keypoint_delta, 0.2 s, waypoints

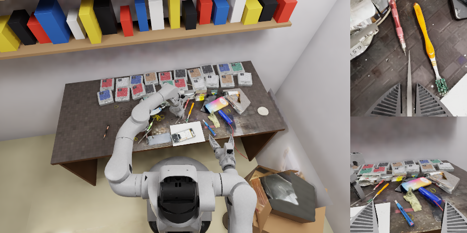R 253 1087 532, 0 36 93, 100 3 -1, 119. L 8 1257 782, 11 98 17, 83 0 -56, 25. Camera 1274, -2 85 53, 100 2 0

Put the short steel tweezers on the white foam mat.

L502500500496500504504500499
